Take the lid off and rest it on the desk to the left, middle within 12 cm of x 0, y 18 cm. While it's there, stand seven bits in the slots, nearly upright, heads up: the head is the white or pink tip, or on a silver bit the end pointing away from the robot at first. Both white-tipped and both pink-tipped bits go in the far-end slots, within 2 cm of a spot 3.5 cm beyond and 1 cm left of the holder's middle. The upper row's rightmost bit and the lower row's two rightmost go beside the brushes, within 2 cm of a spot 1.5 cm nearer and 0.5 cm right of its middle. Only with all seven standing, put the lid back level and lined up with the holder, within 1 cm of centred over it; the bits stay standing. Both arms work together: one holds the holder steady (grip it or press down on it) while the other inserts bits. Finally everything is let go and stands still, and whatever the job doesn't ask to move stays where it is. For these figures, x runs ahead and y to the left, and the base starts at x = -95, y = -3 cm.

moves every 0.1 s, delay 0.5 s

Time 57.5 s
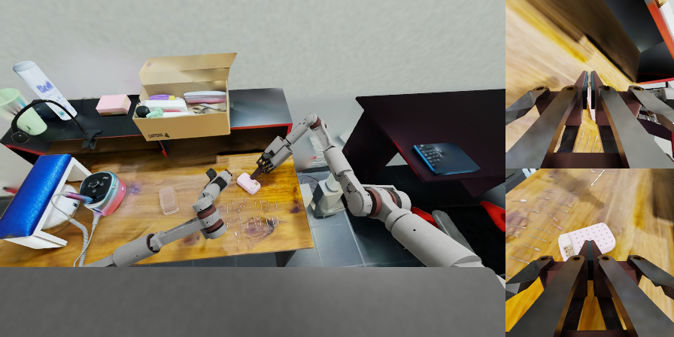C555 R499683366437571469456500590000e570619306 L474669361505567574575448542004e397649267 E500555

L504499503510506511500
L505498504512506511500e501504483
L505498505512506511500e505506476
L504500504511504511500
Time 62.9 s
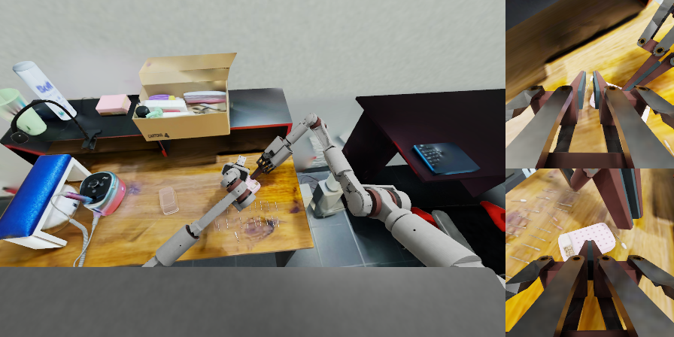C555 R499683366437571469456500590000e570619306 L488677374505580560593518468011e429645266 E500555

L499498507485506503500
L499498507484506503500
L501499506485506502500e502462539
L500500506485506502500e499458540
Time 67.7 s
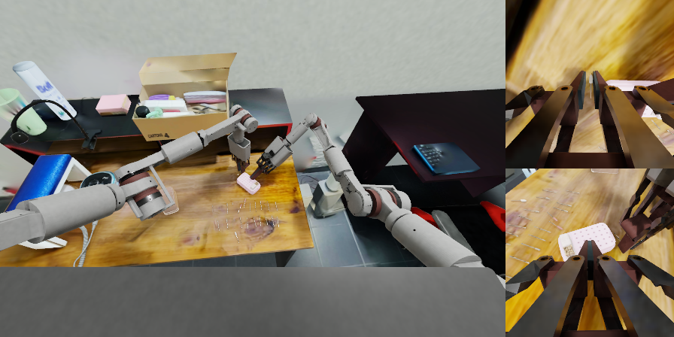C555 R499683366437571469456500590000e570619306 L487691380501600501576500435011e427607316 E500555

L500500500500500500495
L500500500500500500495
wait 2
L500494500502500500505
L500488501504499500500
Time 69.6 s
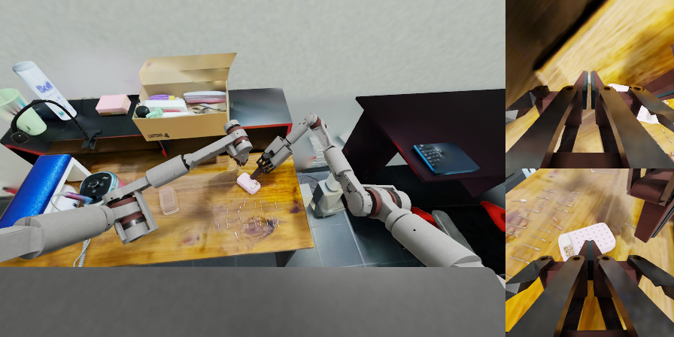C555 R499683366437571469456500590000e570619306 L487680382503593536585517451004e414624305 E500555

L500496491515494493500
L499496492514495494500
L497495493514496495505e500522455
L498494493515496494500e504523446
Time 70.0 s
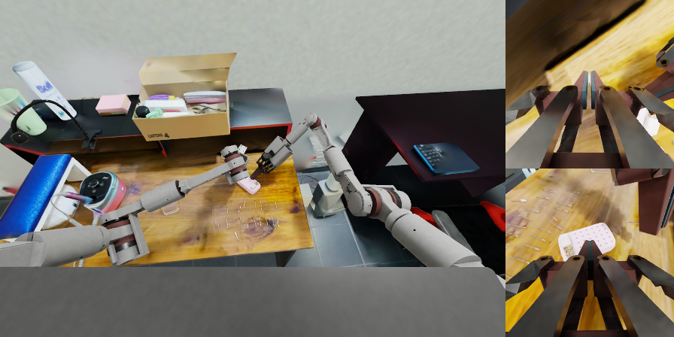C555 R499683366437571469456500590000e570619306 L486676382503581558591522464004e410635293 E500555

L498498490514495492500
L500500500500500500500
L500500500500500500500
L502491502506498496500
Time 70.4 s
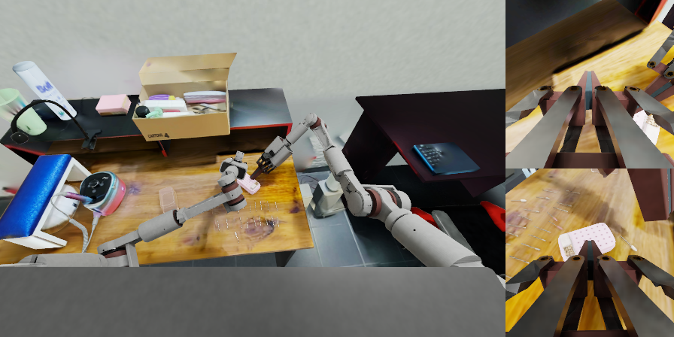C555 R499683366437571469456500590000e570619306 L486672380505564576595521476000e409644277 E500555

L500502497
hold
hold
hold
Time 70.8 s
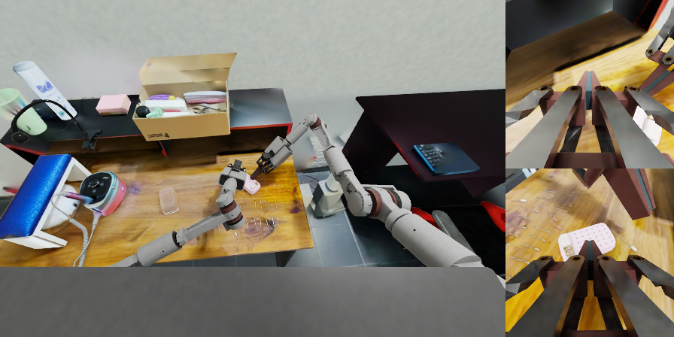C555 R499683366437571469456500590000e570619306 L486668380506554584597516482000e410649266 E500555

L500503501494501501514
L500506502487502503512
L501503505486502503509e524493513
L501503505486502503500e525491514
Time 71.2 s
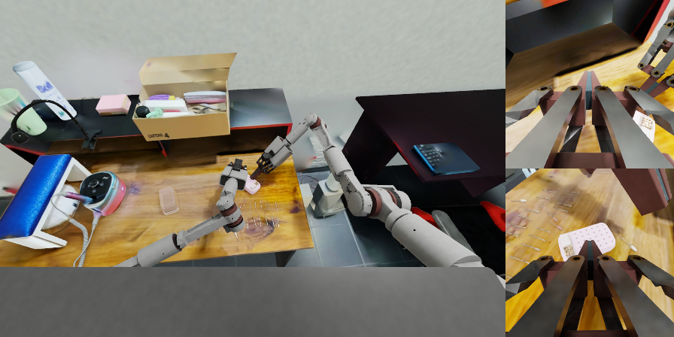C555 R499683366437571469456500590000e570619306 L486671378506555583597516482000e411649266 E500555

L502505503486501502500
L501503505486502503500
L501503505486503503500
L501502506487502502500
L501503505486502502500e502477538
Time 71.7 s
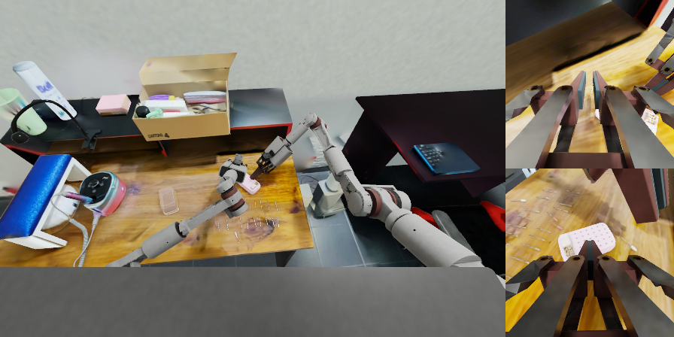C555 R499683366437571469456500590000e570619306 L486674378506571570595517475011e417646271 E500555

L501503505486503502500e498474541
L497503507486503503500
L500503506486503503500
L501503505486503502500e505470533
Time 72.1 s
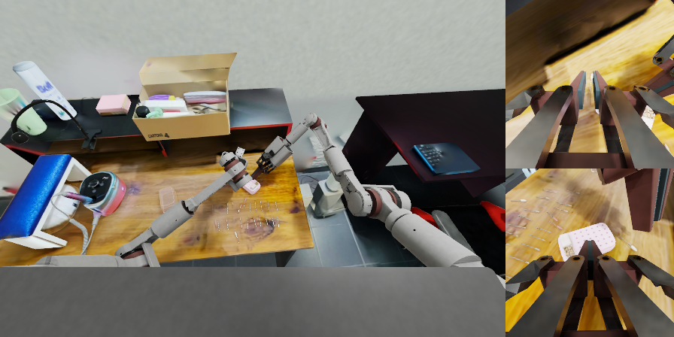C555 R499683366437571469456500590000e570619306 L486677380504585552594515468011e423640282 E500555

L501503504487502501500e500469533
L497500505493501502500
L498501503493501502500
L500503502490502501500
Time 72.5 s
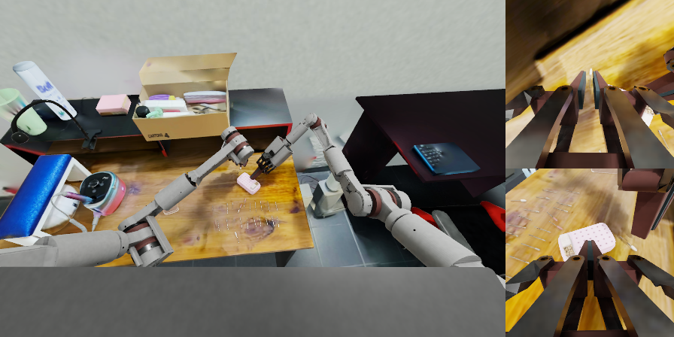C555 R499683366437571469456500590000e570619306 L486680381503595532591511461011e425630296 E500555

L501501504491502500500e502471524
L501502503494501500500e495477520
L498502503497501501500
L498502502
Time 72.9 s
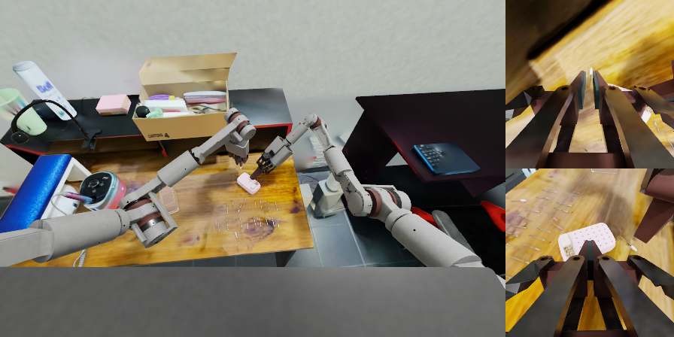C555 R499683366437571469456500590000e570619306 L486682381501599516590506457011e427619306 E500555

L500503501498500501500
L500504501497501500500e498486510
L501503501497501500500e496485511
L497503503
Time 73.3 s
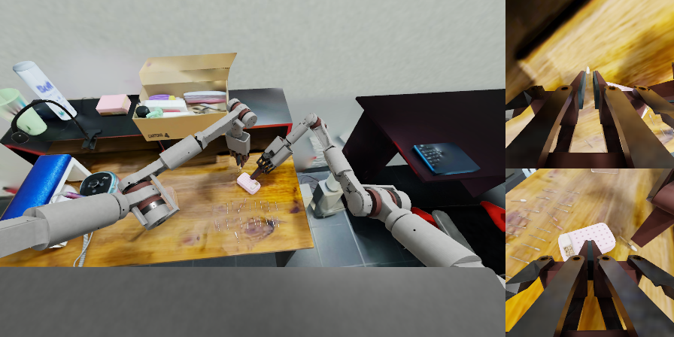C555 R499683366437571469456500590000e570619306 L486683383501600506589502454011e428611313 E500555

L499503502498500500500
L500503501497501500500
hold
Le497495504
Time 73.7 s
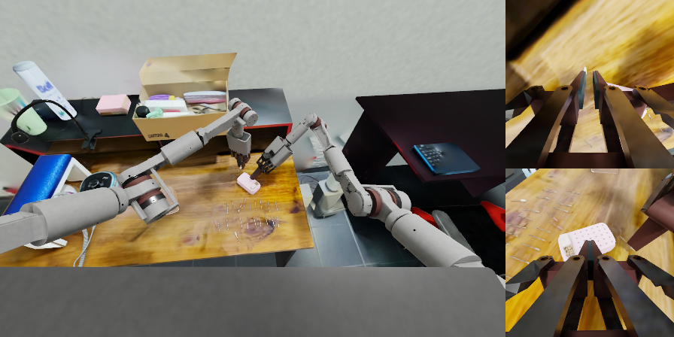C555 R499683366437571469456500590000e570619306 L486685383501600502588500453011e429608315 E500555

Le496497503
hold
hold
hold
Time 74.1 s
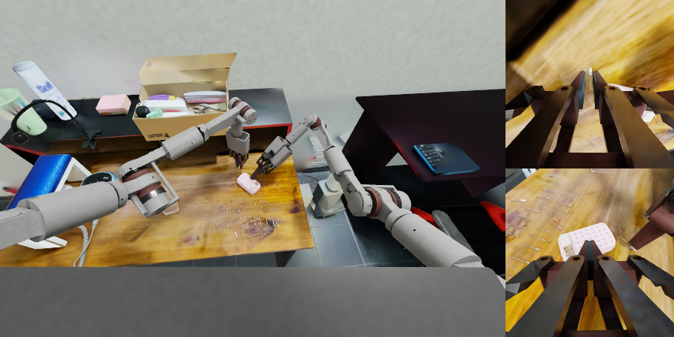C555 R499683366437571469456500590000e570619306 L485686383500600500588500453011e429605317 E500555

hold
hold
hold
hold
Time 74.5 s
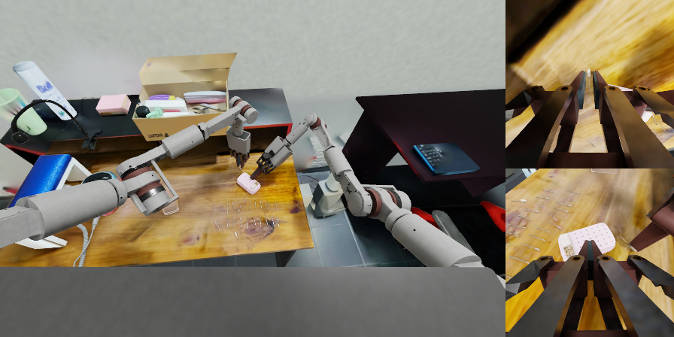C555 R499683366437571469456500590000e570619306 L486686384501600500588499452011e429604317 E500555

L499502500
L499504500
L500505500
L500504500
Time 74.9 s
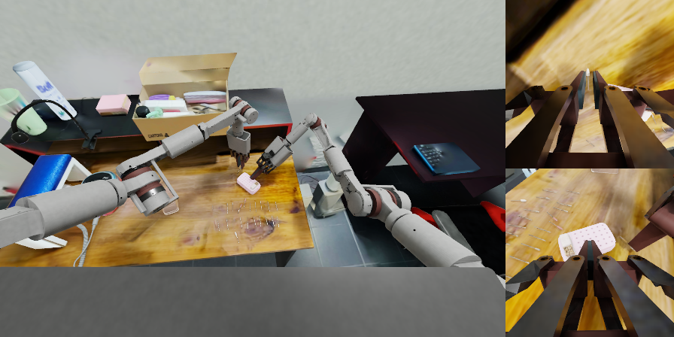C555 R499683366437571469456500590000e570619306 L486686383501600499588499452011e429604317 E500555

L500504500
L500504500
L500504500e497496503
L500504500e498496503
L499504501
L500504501
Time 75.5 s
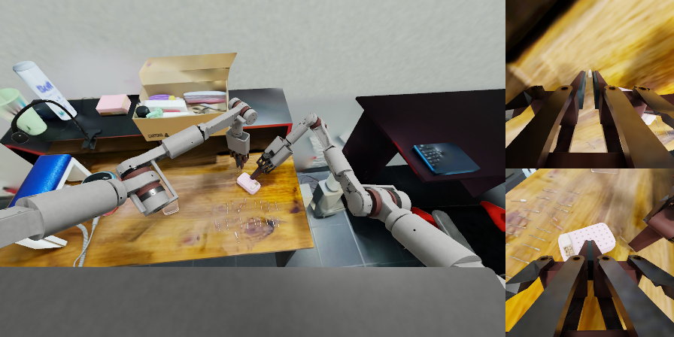C555 R499683366437571469456500590000e570619306 L486688384501600500588499453011e429603318 E500555

L500504500
L500503499
hold
hold
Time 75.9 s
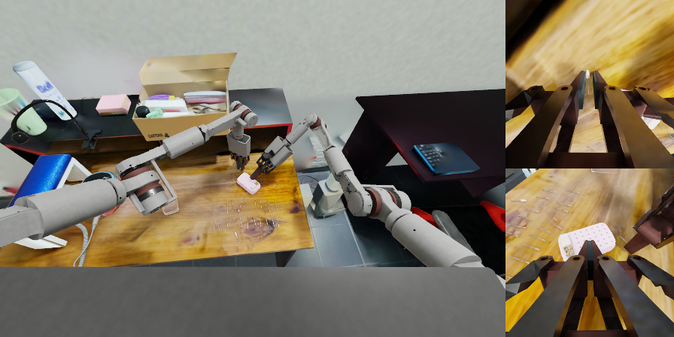C555 R499683366437571469456500590000e570619306 L486691383501600499588499452011e429603318 E500555

hold
hold
L500500500500499500495
L500500500500499500495
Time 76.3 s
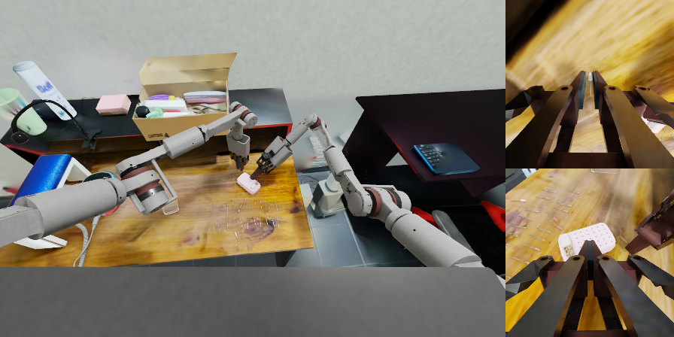C555 R499683366437571469456500590000e570619306 L486691384501600500588499452011e429603318 E500555

hold
hold
hold
hold
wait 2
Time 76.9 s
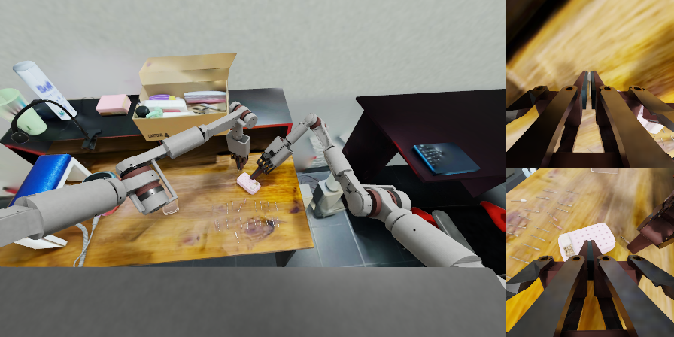C555 R499683366437571469456500590000e570619306 L486691384501600500588499453005e429603318 E500555

hold
hold
L500495500
L500490500
L500487499
L499486499
L499492499
L500498500
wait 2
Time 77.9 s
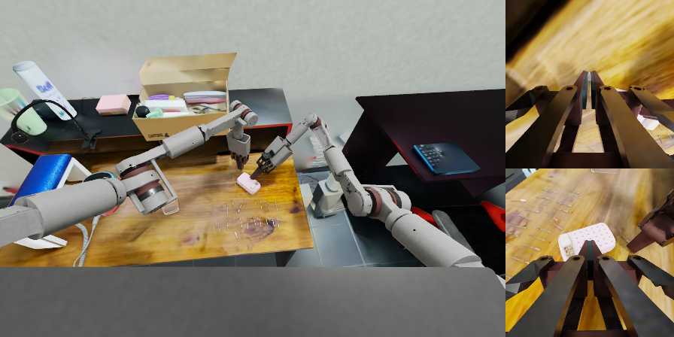C555 R499683366437571469456500590000e570619306 L486688383500600500588499453005e429603318 E500555

hold
L500497500504499500500
L500495500509498500500
L500495500510498499500
